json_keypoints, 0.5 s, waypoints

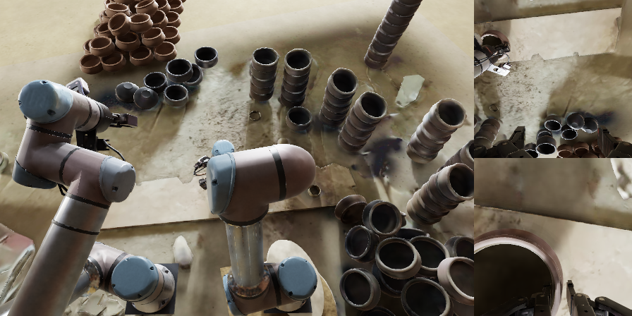R 399 41 93, -3 18 -98, -22 96 18, 22. L 375 286 578, 52 -2 -86, 1 100 -1, 87. Camera -131 -41 1221, 52 -2 -85, -1 -100 2
{"right": {"points": [402.6, 19.8, 211.2, 403.1, 20.9, 89.4, 393.9, 61.0, 96.9]}, "left": {"points": [313.1, 288.3, 681.0, 375.6, 340.0, 577.6, 374.5, 232.9, 578.9]}}

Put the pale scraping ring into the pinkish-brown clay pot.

{"right": {"points": [402.1, 4.6, 253.6, 408.0, -19.9, 128.8, 389.3, 62.6, 140.9]}}
